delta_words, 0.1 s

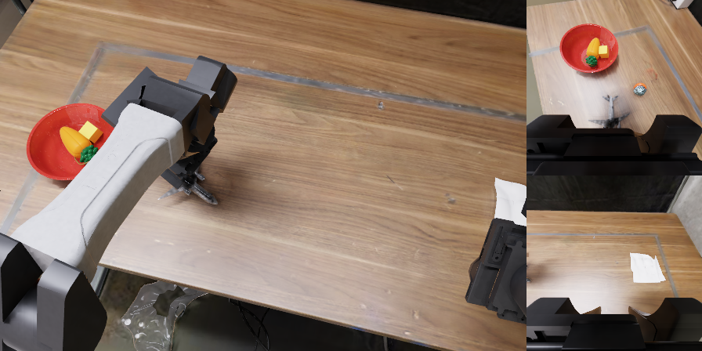R 286 543 141, 16 70 70, 98 0 -22, 52. L -129 657 358, -39 85 37, 57 -9 81, 48. Camera 751, 0 89 46, 100 0 0

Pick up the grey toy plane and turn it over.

R right 0 open 1 L left 1 down 4 near 2 ccw 1 close 1
